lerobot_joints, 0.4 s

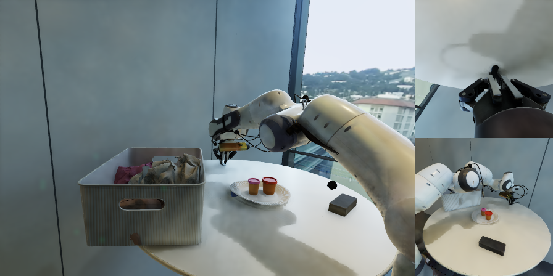R joints -12 56 -19 -54 13 132 5, 812 -338 15, 32 -20 -92, 52 85 0, 18. Camera 35 477 339, 74 -65 -16, -66 -75 3
{"j1.pos": -11.7, "j2.pos": 56.3, "j3.pos": -18.8, "j4.pos": -53.7, "j5.pos": 12.8, "j6.pos": 131.6, "j7.pos": 5.1, "grip.pos": 21}

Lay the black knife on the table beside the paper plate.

{"j1.pos": -11.1, "j2.pos": 51.4, "j3.pos": -19.4, "j4.pos": -53.9, "j5.pos": 12.2, "j6.pos": 126.1, "j7.pos": 5.2, "grip.pos": 0}
